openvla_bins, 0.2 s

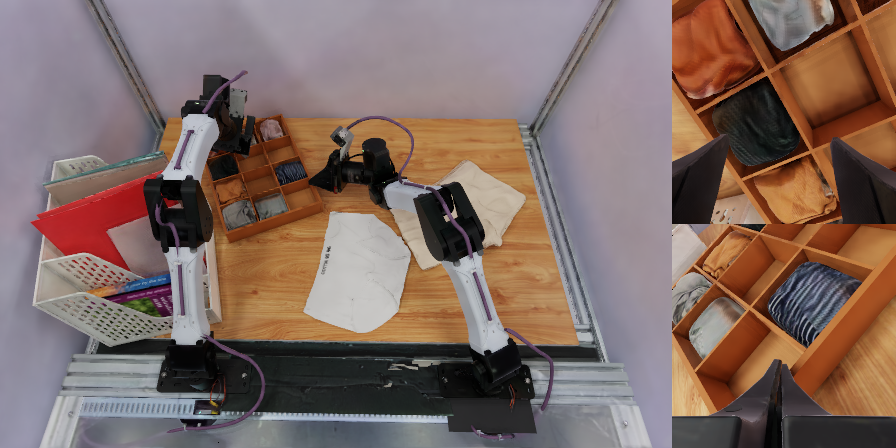R -60 -117 1108, -95 -14 29, 32 -48 82, 0. L -280 -199 1113, -2 -1 100, 98 18 2, 71. Camera 958, -1 -51 -86

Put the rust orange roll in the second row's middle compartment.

128 128 128 129 128 128 0 118 118 133 139 121 107 206
